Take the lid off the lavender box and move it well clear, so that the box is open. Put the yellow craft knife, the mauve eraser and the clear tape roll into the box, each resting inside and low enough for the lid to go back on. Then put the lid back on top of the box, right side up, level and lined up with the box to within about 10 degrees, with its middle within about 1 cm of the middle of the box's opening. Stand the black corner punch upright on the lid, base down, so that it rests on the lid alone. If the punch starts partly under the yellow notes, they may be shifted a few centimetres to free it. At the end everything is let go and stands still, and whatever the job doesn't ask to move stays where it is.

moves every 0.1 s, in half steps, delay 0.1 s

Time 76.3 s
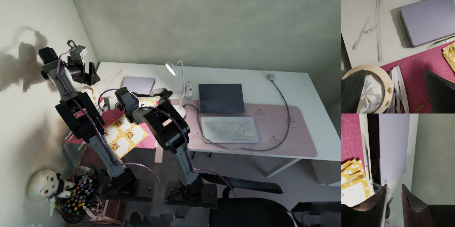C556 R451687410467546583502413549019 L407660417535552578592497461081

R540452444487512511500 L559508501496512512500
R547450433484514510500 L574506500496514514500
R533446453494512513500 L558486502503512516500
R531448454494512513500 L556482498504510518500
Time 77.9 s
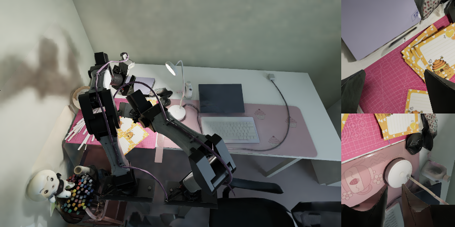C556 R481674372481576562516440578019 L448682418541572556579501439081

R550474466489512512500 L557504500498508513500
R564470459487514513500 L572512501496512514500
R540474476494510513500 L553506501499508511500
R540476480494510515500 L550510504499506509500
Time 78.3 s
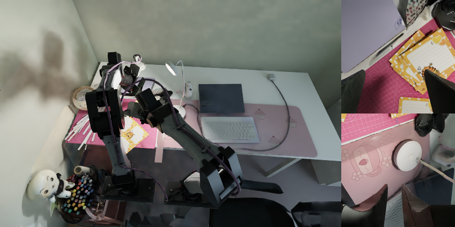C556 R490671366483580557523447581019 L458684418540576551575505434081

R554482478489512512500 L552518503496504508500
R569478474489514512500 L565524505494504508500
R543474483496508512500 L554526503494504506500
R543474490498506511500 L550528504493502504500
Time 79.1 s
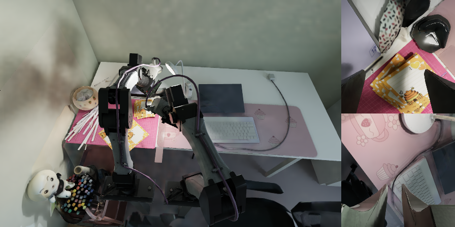C556 R513670358488587548542461582019 L475690419539579547570507429081

R552462499501502510500 L541516509
R561456500503504509500 L542512513
R544456506510500509500 L538506512
R532460508509496508500 L527500512
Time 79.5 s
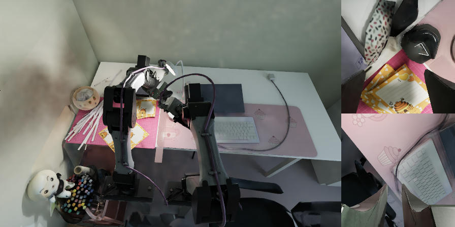C556 R524670355489590543551468580019 L482694419539581545570506429081

R528462507508496506500 L520496514
R527462510508496506500 L516494516
R523466511508496506500 L516494516
R517470511508496504500 L516490516
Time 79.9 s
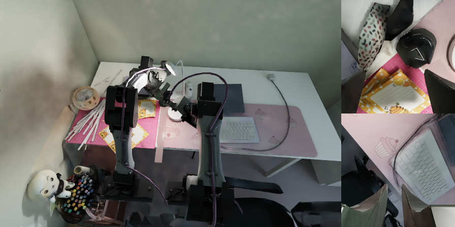C556 R531668354488590542554470579019 L484695419538581544571505430081

R513472513508496504500 L516488516
R507472515509496501500 L514486516506500500500
R509474514509496501500 L511486515506500500500
R510474511507498502500 L509488514
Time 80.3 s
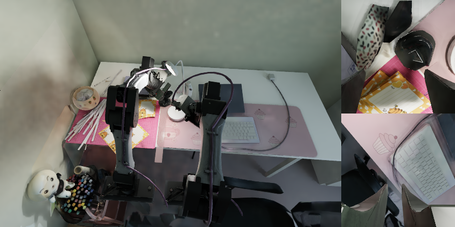C556 R533667354487590542555471579019 L485695420538581545571505430081

R514472510507498502500 L509488514
R511472513507498502500 L508488512
R505474515509496501500 L508488512
R501474515509496501500 L506490511
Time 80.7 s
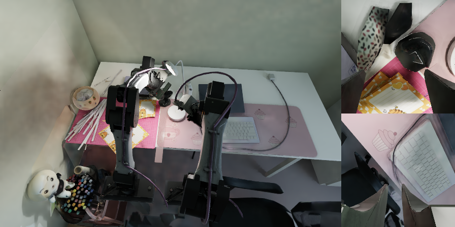C556 R535667353487590541556473578019 L486695420538581545571506430081

R501474515509496501500 L503492508
R501474515509496501500 L499496504
R500476513509496501500
R499482511506498500500
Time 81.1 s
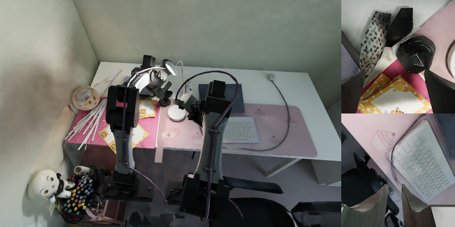C556 R536666354486590542555472578019 L486694421538580546571507430081

R497490505
R499494503
hold
hold
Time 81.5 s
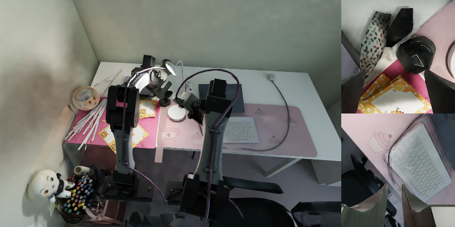C556 R536664355486589544555470578019 L486694421538580546571507430081

hold
L509506497
L520514495498502501500
L534524488494502500500
L542536481490502501500
L537532483492500501500
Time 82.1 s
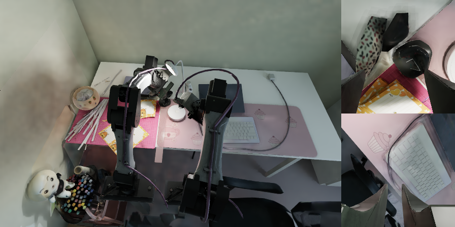C556 R536664355486589544555470578019 L490695421538580546570507429081

L527524487
L509514490
L501516489
L497526486492498503500
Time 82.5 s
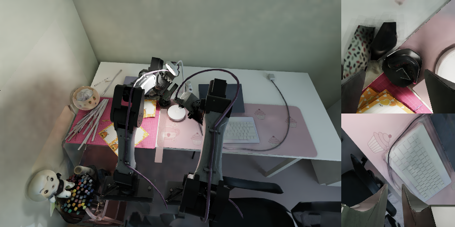C556 R536664355486589544555470578019 L495697421539580545570506429081

L497536484491500503500
L496548482486500503500
L496550482486500503500
L496546482488500502500
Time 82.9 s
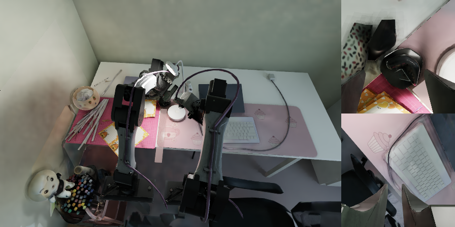C556 R536664355486589544555470578019 L494701420538582543570505429081

L497536484490500501500
L497530484490500501500
L497530484490500501500
L497528484492500503500
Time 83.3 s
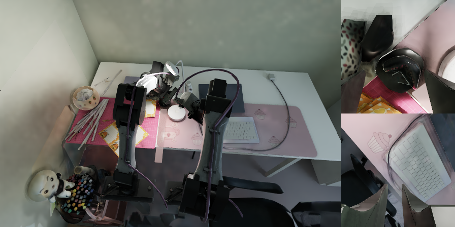C556 R536664355486589544555470578019 L494706419537584540570503429081

L497526484492500503500
L497526484492500503500
L497524484492500501500
L497520484492500501500
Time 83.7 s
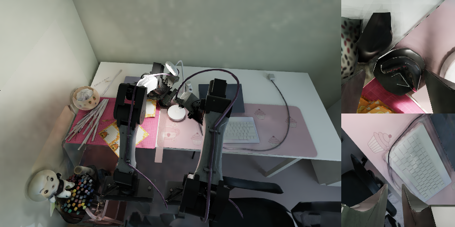C556 R536664355486589544555470578019 L494708419537585538570502429081

L499516485
L498512488
L498512488
L498510488
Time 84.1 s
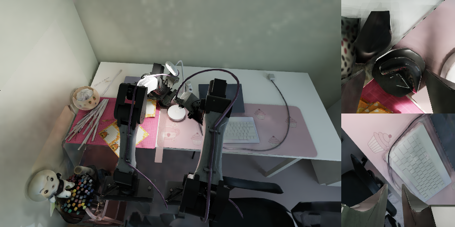C556 R536664355486589544555470578019 L494709419537585537570501429081

L498508488
L499508490496500501460
L499506492498500501460
L499506492498500501460
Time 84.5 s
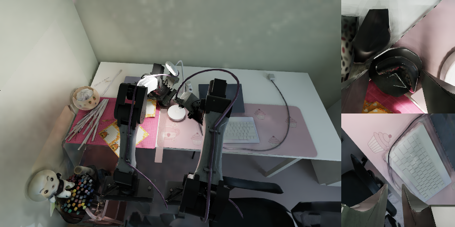C556 R536664355486589544555470578019 L494709418536586537570501429069

L499506492498500501460
L499506492498500501460
L499506492
L499506492
L499506492
L499506492
L499506492
L499506492
L499506492
L499506492
L500490494502500499490
L501474496506500498490
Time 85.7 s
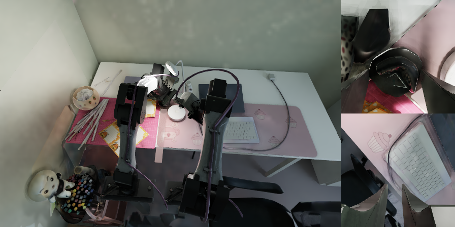C556 R536664355486589544555470578019 L494709418536586537570501429069

L501448497511500496490
L503422501518500496490
L496396514523500494490
L491372529530500494490
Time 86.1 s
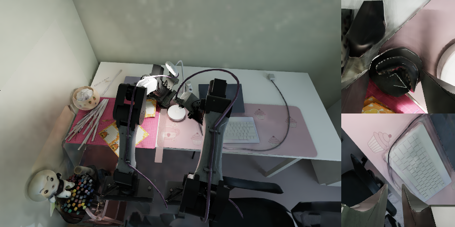C556 R536664355486589544555470578019 L493708416536586537570501429069

L465364541532500493490
L445368550532498493490
L424388568529490492490
L416400577525484494490
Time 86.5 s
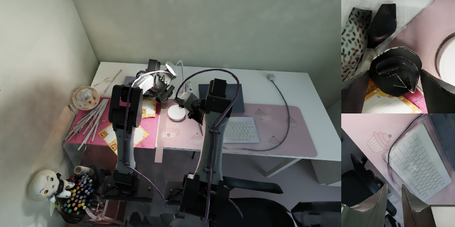C556 R536664355486589544555470578019 L489699418537583542572504430069

L435414569521486495490
L438438567516484497490
L435466564508478497490
L426484563501474497490
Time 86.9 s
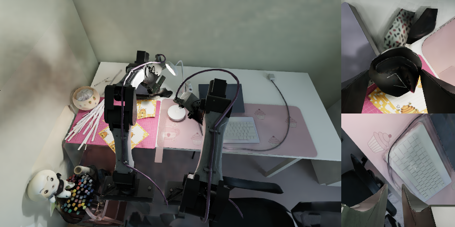C556 R536664355486589544555470578019 L478691427534580550578507438069

L416488564499468498490
L416482569502466499490
L419476568504468501490
L438472553507476502490
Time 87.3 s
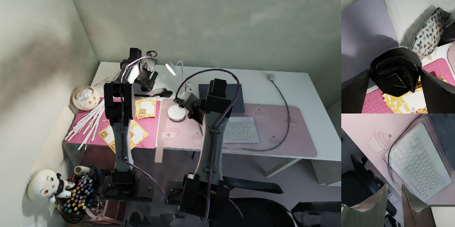C556 R536664355486589544555470578019 L467694434527582550586502449069

L446472546507480502490
L451472542507482502490
L449472543509482501490
L450474538507482502490
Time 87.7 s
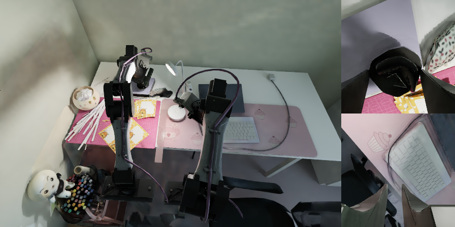C556 R536664355486589544555470578019 L461695439522583550590502457069

L454474533507484502490
L460474532509486501490
L469472525509490501490
L467470526509490501490
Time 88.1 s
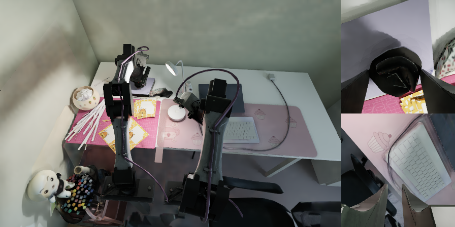C556 R536664355486589544555470578019 L457696442520584551593501462069

L465472527508490504490
L461472528508490504490
L462474526508490504490
L468474524510492503490
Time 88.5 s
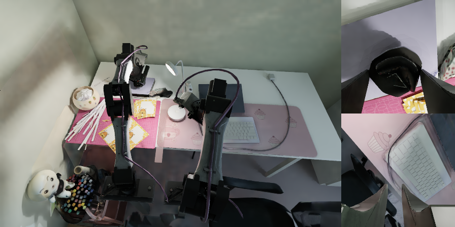C556 R536664355486589544555470578019 L456696443518585550594501465069

L473472520510494503490
L477470518511494502490
L477470518511494502490
L476470517510496503490
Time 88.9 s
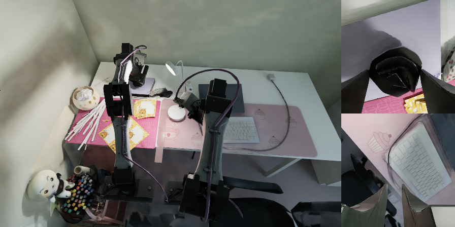C556 R536664355486589544555470578019 L455696444518585550594501466069

L480472515509496501490
L486476513507498502490
L495492504
hold
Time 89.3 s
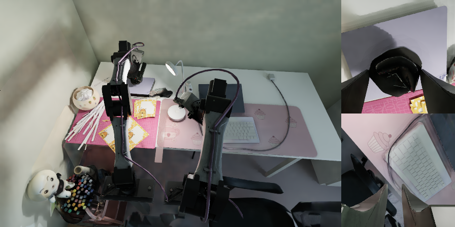C556 R536664355486589544555470578019 L452693446516583554595503468069

L503504497
L503504497
L504504499
L504504499
L504502499
hold
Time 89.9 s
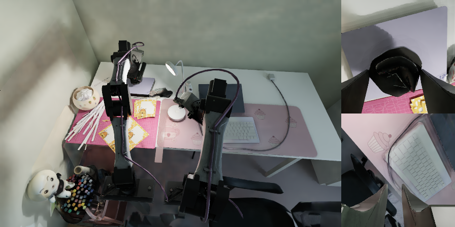C556 R536664355486589544555470578019 L452692446516583554595503468069

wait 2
L503514501497500499490
L501528502496500499490
L501528502
L503528501494500500490
L503520501
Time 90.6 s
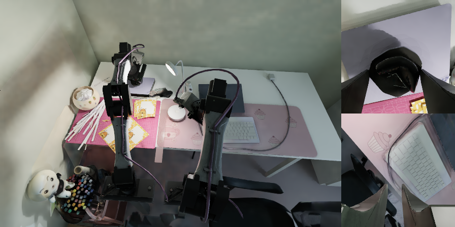C556 R536664355486589544555470578019 L452697446516584552595502468069

L501516504497500499490
L499516503
L501516502497500499490
L502516499
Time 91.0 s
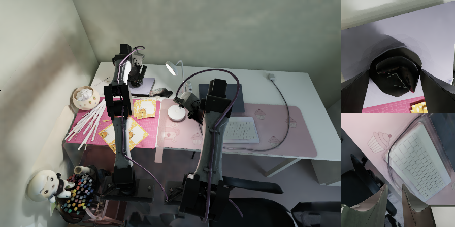C556 R536664355486589544555470578019 L452700446516585550595501468069

L503516501497500499490
L504516499
L502514499
L502508499
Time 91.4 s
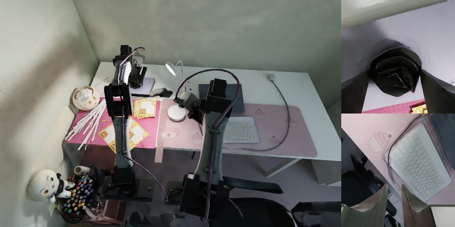C556 R536664355486589544555470578019 L452702446516586549595501468069

L502508499
L502508499
L502508499
L504508499
L504508499497500499516
L503510495496500499516
L501508496496500499514
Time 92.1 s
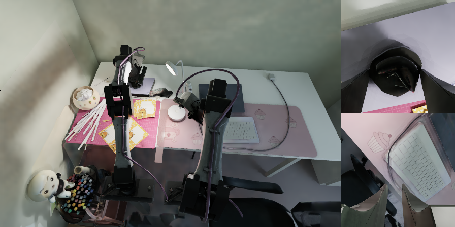C556 R536664355486589544555470578019 L452702446516585550595501468077

L501504496
hold
L501494504
L499492504
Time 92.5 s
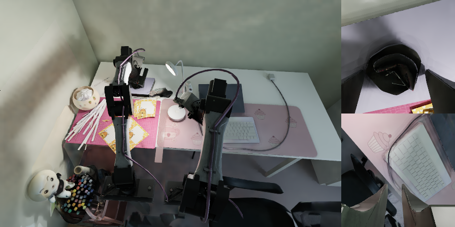C556 R536664355486589544555470578019 L452703445516587548595500468084

L501494502
L500500500
hold
hold
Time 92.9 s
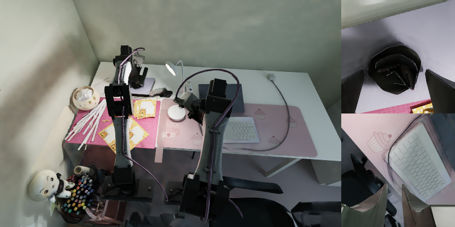C556 R536664355486589544555470578019 L452702446516586548595500468084

L501488502502500499500
L501474502506500500500
L499442503513500500500
L498412501517500501500
L496386470517500501500
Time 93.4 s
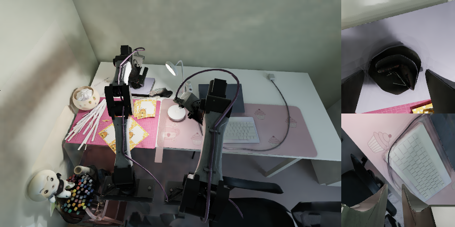C556 R536664355486589544555470578019 L452702446516586548595500468084

L491362444520502502500
L486356422518502502500
L481366412515500501500
L478396417513502500500
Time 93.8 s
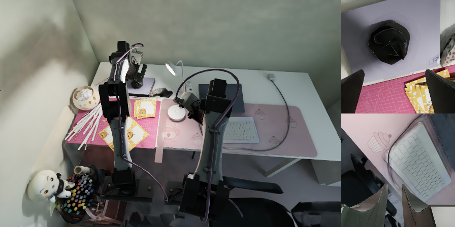C556 R536664355486589544555470578019 L451687436515584552595502469084

L479422425509502501500
L486444446506504500500
L491456461506504500500
L494468470504504501500
